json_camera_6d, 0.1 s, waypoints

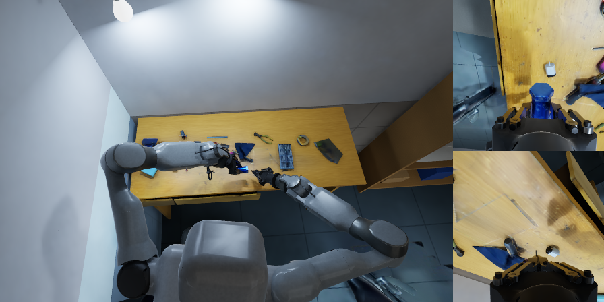R 133 104 1304, -53 -18 83, -61 76 -23, 3. L 73 92 1277, 49 31 82, -12 -90 41, 32. Camera 1289, 0 -42 -91
{"right": {"position": [0.133, 0.104, 1.304], "rotation": [0.586, 0.627, 0.514, -0.610, 0.758, -0.230], "gripper": 0.003}, "left": {"position": [0.073, 0.092, 1.277], "rotation": [-0.865, 0.302, 0.401, -0.123, -0.902, 0.415], "gripper": 0.032}}

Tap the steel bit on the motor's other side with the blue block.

{"right": {"position": [0.169, 0.082, 1.292], "rotation": [0.745, 0.534, 0.400, -0.498, 0.844, -0.199], "gripper": 0.000}, "left": {"position": [0.112, 0.114, 1.293], "rotation": [-0.863, 0.298, 0.409, -0.116, -0.903, 0.414], "gripper": 0.000}}
